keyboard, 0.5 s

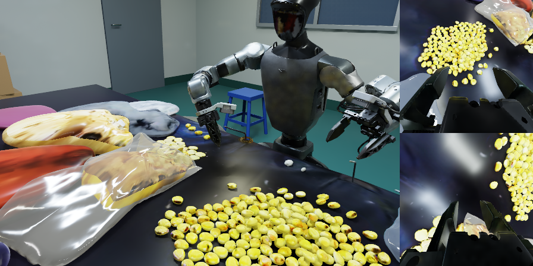R 55 355 784, 37 88 -28, -15 -25 -96, 40. L 326 274 584, -76 59 -27, -37 -5 93, 82. Camera 438, 0 38 92, 100 0 0

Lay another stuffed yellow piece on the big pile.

R> a18 f1 w50 i3 q13 j5
